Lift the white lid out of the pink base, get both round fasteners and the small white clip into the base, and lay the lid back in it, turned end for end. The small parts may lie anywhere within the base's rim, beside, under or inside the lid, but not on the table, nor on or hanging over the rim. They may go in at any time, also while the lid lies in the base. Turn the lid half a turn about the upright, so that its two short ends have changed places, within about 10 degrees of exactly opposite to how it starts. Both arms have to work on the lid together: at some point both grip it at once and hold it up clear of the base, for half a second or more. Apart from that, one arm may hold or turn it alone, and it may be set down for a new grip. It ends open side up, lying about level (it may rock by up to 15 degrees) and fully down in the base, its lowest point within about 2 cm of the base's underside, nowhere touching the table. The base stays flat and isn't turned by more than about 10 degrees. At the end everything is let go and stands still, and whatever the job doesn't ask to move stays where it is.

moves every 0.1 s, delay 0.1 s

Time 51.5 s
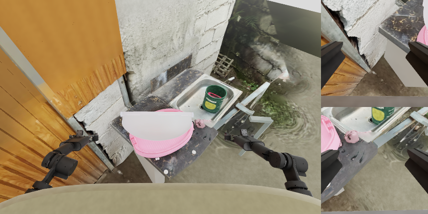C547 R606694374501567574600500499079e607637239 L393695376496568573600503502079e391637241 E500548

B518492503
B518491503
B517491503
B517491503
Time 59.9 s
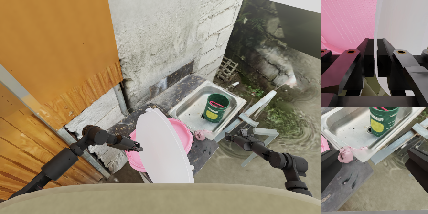C548 R605696375500567574600500500079e608639240 L468709355549585517587452491004e396630276 E500548

L477486497503526508496e484480529
L477485498503524507496e484480526
L476485497503523505496e485480523
L476485497502521504496e486481520
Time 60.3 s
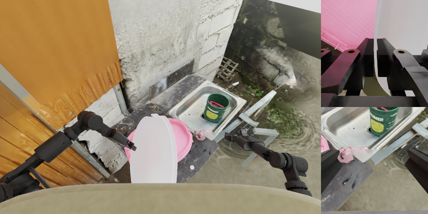C548 R605696375500567574600500500079e608639240 L458702354544590502579463451004e389621288 E500548

L478486497501518504496e489482518
L482487498501515503496e490484514
L485489498501511502496e492488510
L488492498500508502496e494491507
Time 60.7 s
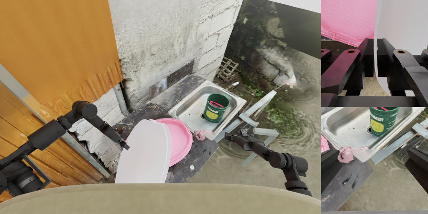C548 R605696375500567574600500500079e608639240 L450696353540592494566467433004e385615294 E500548

L492496499500505501496e497494505
L497498500e498498502
hold
hold
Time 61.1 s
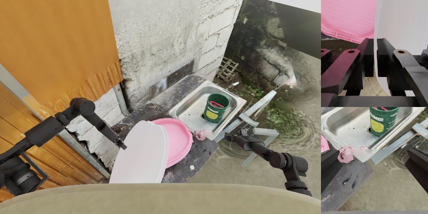C548 R605696375500567574600500500079e608639240 L448695352539592492563468430004e383613295 E500548

hold
L498501499
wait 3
R477503500498496503500e498500505
R418507498493487511500e491499518
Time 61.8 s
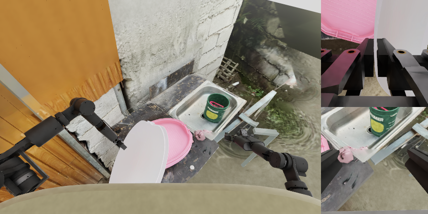C548 R604696375499568573600501501079e607639241 L448695352539592492564468430004e383613296 E500548

R353502488487475519500e484498534
R320488467484464522500e480495543
R391486476491477513500e487496527
R408479466493478510500e489494524
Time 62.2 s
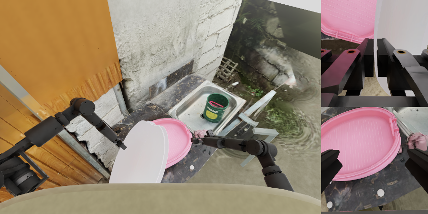C548 R547695367457574552590527535079e601637253 L448695352538592493564468430004e383613295 E500548

R388473445491469511500e486492530
R419475453493476508500e489493523
R470489481497491503500e496497510
R495498497
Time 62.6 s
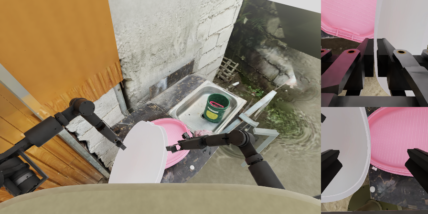C548 R512686350435571527570542558079e597635262 L447696352538592492564468430004e383613295 E500548

hold
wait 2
R496504500500500500479
R491508501500500500479
R489509501501500500485
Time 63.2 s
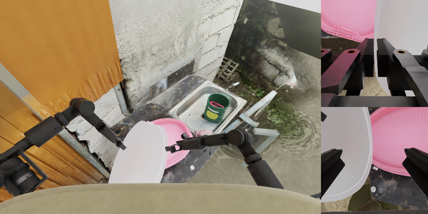C548 R511688350435571526570542558065e596635263 L447696352538592492564468430004e383613295 E500548

R493505500
R494505501500500500482
R492508503500500500479
R492508504500500500484
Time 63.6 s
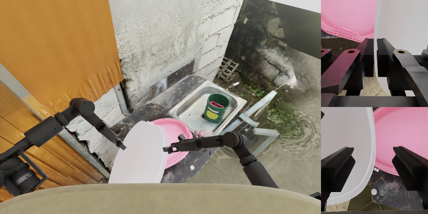C548 R507691350435571526570542558042e594635263 L447696352538592492564468430004e383613295 E500548

R495504502
R498501501500500500469
R500500500500500500467
R500500500500500500479
